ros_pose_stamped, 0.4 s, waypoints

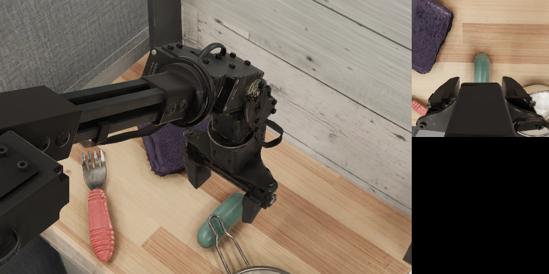R 311 17 56, 1 1 -100, 3 -100 -1, 52. Camera 37 -189 596, 46 39 -80, 65 -76 0
pose: {position: {x: 0.3112, y: 0.0172, z: 0.0556}, orientation: {x: -1.000, y: -0.013, z: -0.003, w: 0.006}}
gripper: {position: 0.0516}

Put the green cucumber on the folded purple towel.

pose: {position: {x: 0.3101, y: 0.0177, z: 0.0162}, orientation: {x: -1.000, y: -0.016, z: -0.002, w: 0.006}}
